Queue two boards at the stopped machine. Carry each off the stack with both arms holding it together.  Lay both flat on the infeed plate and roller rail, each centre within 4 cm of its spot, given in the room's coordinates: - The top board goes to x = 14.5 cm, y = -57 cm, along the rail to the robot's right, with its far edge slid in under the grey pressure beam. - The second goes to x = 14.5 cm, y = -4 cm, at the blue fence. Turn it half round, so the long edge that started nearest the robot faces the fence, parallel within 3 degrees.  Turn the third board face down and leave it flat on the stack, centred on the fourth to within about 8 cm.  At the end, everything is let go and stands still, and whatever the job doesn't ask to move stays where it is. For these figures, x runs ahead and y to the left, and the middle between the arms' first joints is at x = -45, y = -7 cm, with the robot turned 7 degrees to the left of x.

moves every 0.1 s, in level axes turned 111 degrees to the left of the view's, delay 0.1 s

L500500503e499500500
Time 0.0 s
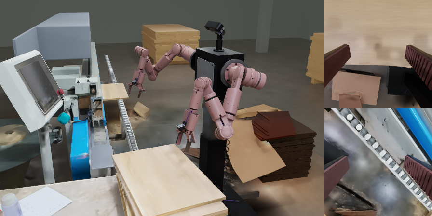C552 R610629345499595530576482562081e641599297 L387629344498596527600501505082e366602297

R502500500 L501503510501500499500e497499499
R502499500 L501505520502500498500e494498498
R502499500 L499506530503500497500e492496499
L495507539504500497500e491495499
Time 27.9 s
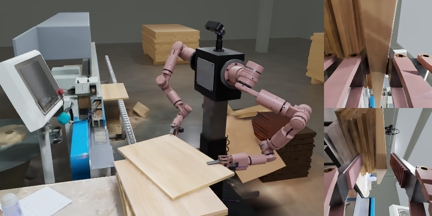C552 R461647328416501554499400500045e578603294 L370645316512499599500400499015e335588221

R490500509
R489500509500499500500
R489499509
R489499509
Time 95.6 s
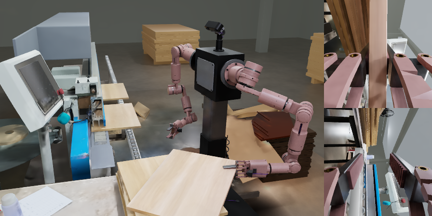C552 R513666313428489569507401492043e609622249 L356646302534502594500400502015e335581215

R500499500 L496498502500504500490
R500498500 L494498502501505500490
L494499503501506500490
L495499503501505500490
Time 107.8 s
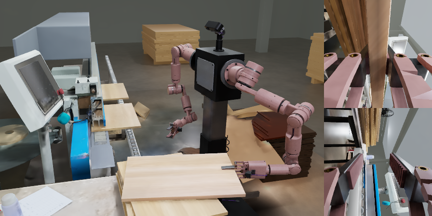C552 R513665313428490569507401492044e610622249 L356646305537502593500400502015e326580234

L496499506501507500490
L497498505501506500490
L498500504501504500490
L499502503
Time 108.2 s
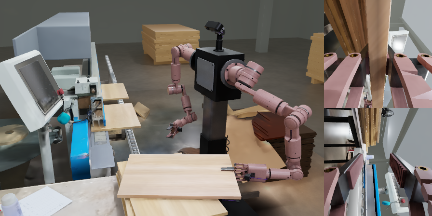C552 R513665313428490569507401492044e610622249 L354646307546502589500400502015e326582238

L499503503500501500490
L499503502500502500490
L500502502
L500502502
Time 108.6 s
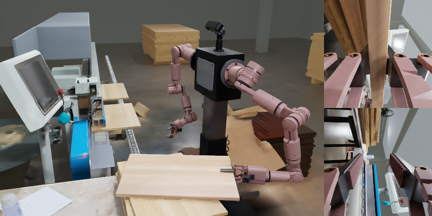C552 R513665313428490569507401492044e610622249 L353647308548501588501400501015e327583239

L500502501500501500490
L500502501
L500502501500501500490
L500502501
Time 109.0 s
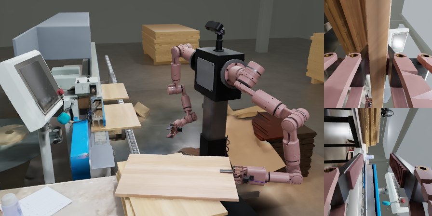C552 R513665313428490569507401492044e610622249 L353648309549501587501400501015e327585239

L500502501500501499490
L500502500
L500502501500501500490
L500502501
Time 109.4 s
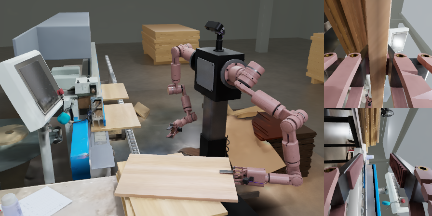C552 R513665313428490569507401492044e610622249 L353649309549500587500400500015e328586240

L500502501
L499502500500501500490
L500502501
L500502501
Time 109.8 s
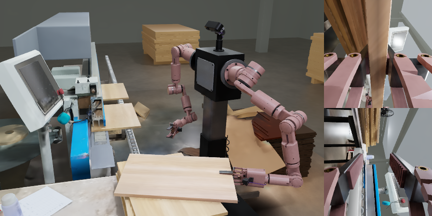C552 R513665313428490569507401492044e610622249 L353649309551500586500400500015e329588241

L500502500500501500490
hold
hold
hold
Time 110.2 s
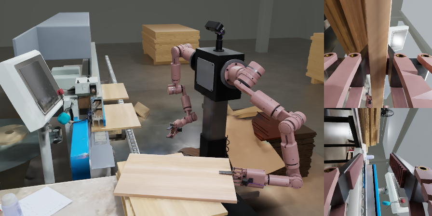C552 R513665313428490569507401492044e610622249 L353649310552500586500400500015e329588241

hold
L500500500500500500530
L500500500500500500530
L500501500500500500525
L500500500500500500507
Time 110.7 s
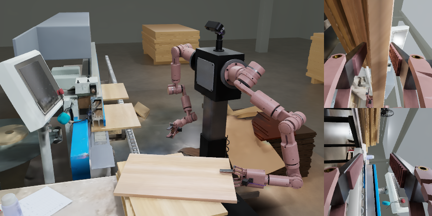C552 R513665313428490569507401492044e610622249 L353650310552500586500400500040e329588241

hold
hold
hold
R497499500 L505500497500495500500
R495498501499499499500 L509500494500491500500
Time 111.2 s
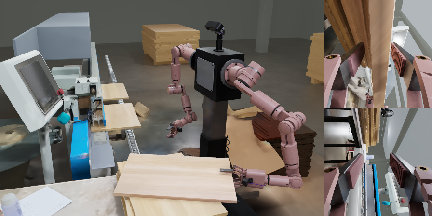C552 R513665313428490569507401492044e611622249 L353649310550500586500400499043e329588240

R496498501 L507501493499492499500
R497498500 L508500493500492499500
R494498500 L510500493500490500500
R495498501 L507500494500492500500
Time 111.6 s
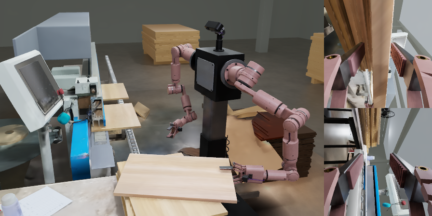C552 R511664313428491568506400493044e611622249 L358650307539500592500400500043e329586235

R496498501 L507500493500492499500
R495498501500499500500 L509501493500490500500
R495498500 L508500494499492500500
R495498500 L508500493499492499500
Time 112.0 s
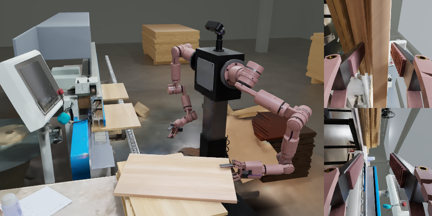C552 R509664314427491568506400494044e611622249 L361650305527499596500400499043e331587228

R494498501499499499500 L509500492500490499500
R496498501 L508500494500492500500
R497498501 L508500494500492500500
R495499500 L510500493500490500500
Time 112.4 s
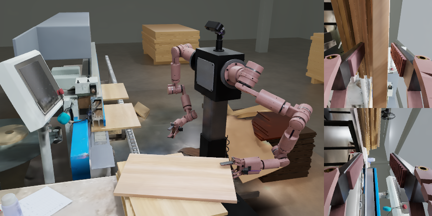C552 R507663314426492567505400494044e611622249 L365650302515499599500400499043e335588221

R495499500 L508500494500492499500
R495498501500499500500 L507500494500493499500
R494497501 L509500493500490500500
R496498501 L508500494500492500500
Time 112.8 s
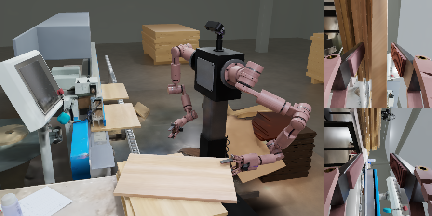C552 R504662314426493567505400495044e610622249 L368649300502499600500400499043e341591215

R496499500499499499500 L508500494500492499500
R494498501 L510501493500490500500
R496498501 L508500494500492500500
R496498500 L507500494500492499500
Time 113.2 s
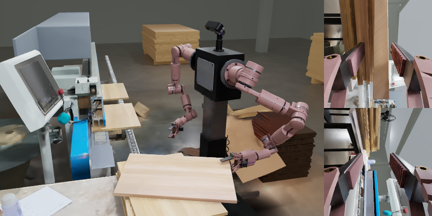C552 R502661314425493566505400495044e611622249 L372650297489500599500400500043e349595209

R494497500 L510500493500489499500
R496498501500499500500 L508500495500492500500
R496499501 L506500500500492500500
R496498501 L508500503500489500500
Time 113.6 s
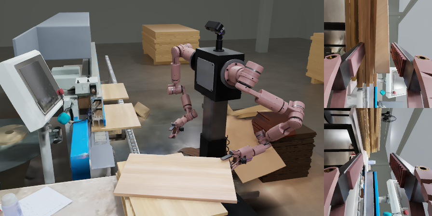C552 R501660314425494566504400495044e610622249 L375650294476500597500400500043e358598204

R494498500500499500500 L507500508500488499500
R494498501 L504500512500489499500
R495498501500499499500 L503499511500492500500
R495498500 L503499511500492500500
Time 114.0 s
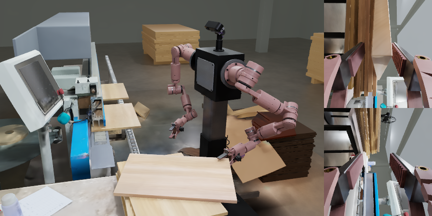C552 R498660315424494565504400496044e609622250 L378650298462500592500400500043e369603203

R495497501 L503500512500491500500
R494498501499499500500 L503500512501492499500
R494498501 L503500512501492499500
R494497501 L503499514500491500500e528511506
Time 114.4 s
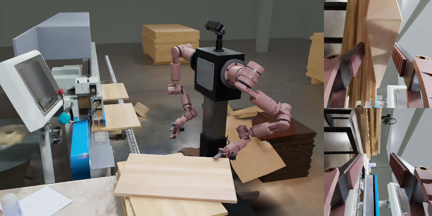C552 R496659315423495564503400497044e609622250 L379650303451500587499400500043e378608205

R495498500 L503499513500492500500e528510506
R495498500500499500500 L502500512500491500500
R494497501 L503500513500491500500
R494497501500499499500 L503500513501492499500
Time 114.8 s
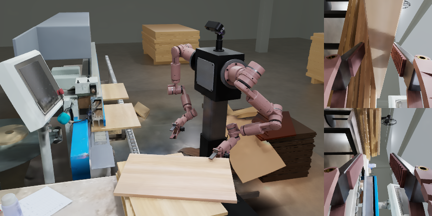C552 R494658315422495563503400497044e608623250 L380650308440500580500400500043e389613208

R494498501 L503499513501491500500
R494498501 L503499513500491500500
R495498501499499500500 L504500512500492499500
R497498500 L502500507500495500460
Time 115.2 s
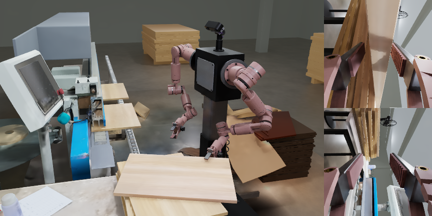C552 R491657315422496562503400497044e607623250 L381650314430500572500400500043e399617215

L500499503500499500460e500503507
L500499500500500500468e495502503
L500500500500500500486
L500500500500500500486
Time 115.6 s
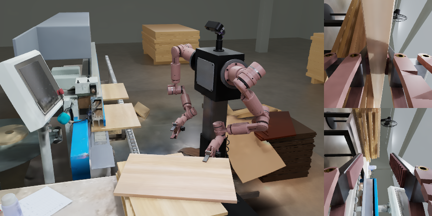C552 R490657315421496562503400498044e607623250 L382649315428500569500400500015e401618218

L499500499500500500486
hold
R498499500 L499495498500502500490
R495498501 L498489497500505500490
R494498501500499500500 L497487496500505500490
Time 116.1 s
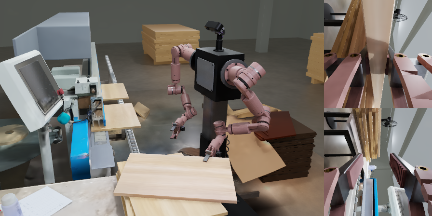C552 R490657315421496562503400497044e607623250 L381648314429501571499400500015e399617216

R495498500 L498490496500504500490
R495498500 L497495495500508500490
R494498501499499499500 L495498493501512499490
R494498501 L493500492501512499490
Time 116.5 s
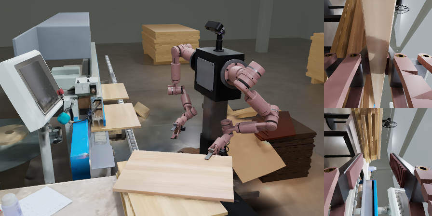C552 R487656315421497561502400498044e606623251 L380646312438502578500400502015e390614210

R495497501 L493499493501512500490
R495498500 L493499494501513500490
R495498501500499500500 L493499495500513500490
R494498501 L493499497500513500490
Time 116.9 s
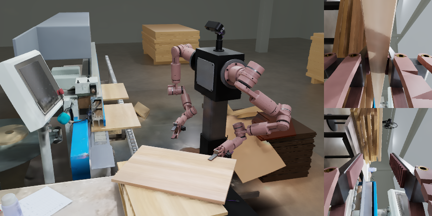C552 R485655316420498560502400498044e605623251 L378646309453502588500400502015e373607206

R494498501 L494499498501513499490
R494498500499499500500 L494498499501513499490
R495498500 L494498500500513500490
R495497501 L494499501500513500490
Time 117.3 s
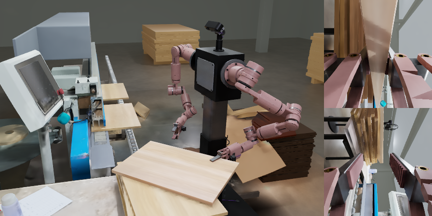C552 R483654316419498559501400499044e604623251 L376646308471502596500400502015e358600207

R495498501500499499500 L495499502501513499490
R494498501 L495498504501513500490
R494497501 L495498505500513500490
R494498501 L496498505500513500490
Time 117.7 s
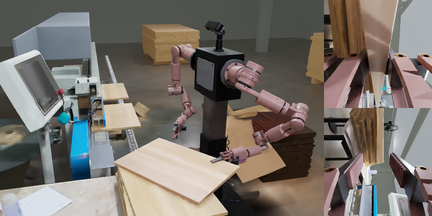C552 R480653316419499558501400499044e603623251 L373646309490502599500400502015e345593212

R495498501499499500500 L496498506500513500490
R495498500 L497499507500512500490
R495497500 L498499508501513500490
R496499500 L499498505501508500490
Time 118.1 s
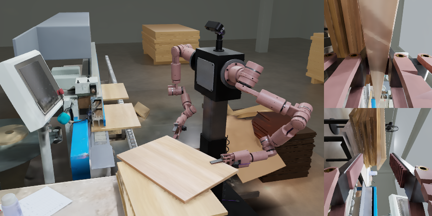C552 R478652317418499558501400500044e601623251 L372646311509502600500400502015e335587220

R497499501500499499500 L499498505500506500490
R497498501 L499498506500507499490
R497498501 L500498506501508499490
R498500500 L500499504501505500490
